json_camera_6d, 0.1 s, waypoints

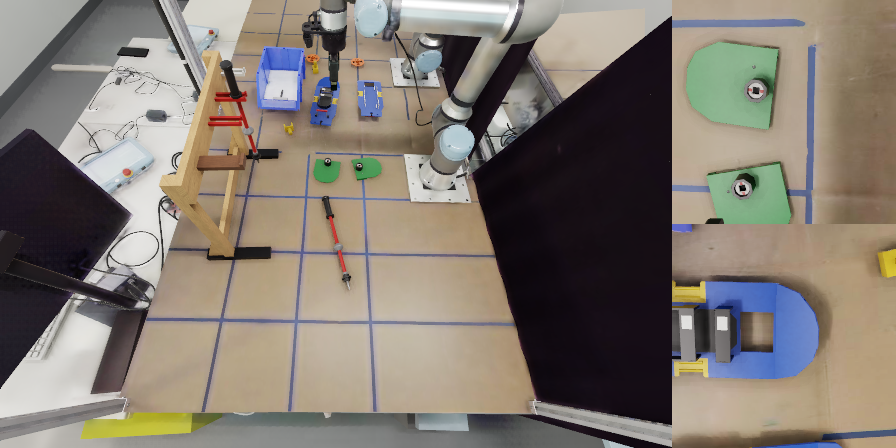R -36 -882 1151, 7 50 86, 9 -87 49, 87. L -7 -489 920, 0 52 86, 0 -86 52, 88. Camera 914, 3 -47 -88
{"right": {"position": [-0.036, -0.882, 1.151], "rotation": [-0.994, -0.044, 0.103, 0.089, -0.865, 0.493], "gripper": 0.087}, "left": {"position": [-0.007, -0.489, 0.920], "rotation": [-1.000, -0.006, 0.000, 0.005, -0.855, 0.518], "gripper": 0.088}}

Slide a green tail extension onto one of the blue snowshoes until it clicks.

{"right": {"position": [-0.036, -0.882, 1.151], "rotation": [-0.994, -0.044, 0.103, 0.089, -0.865, 0.493], "gripper": 0.087}, "left": {"position": [-0.015, -0.476, 0.933], "rotation": [-0.991, -0.117, 0.062, 0.132, -0.850, 0.511], "gripper": 0.088}}
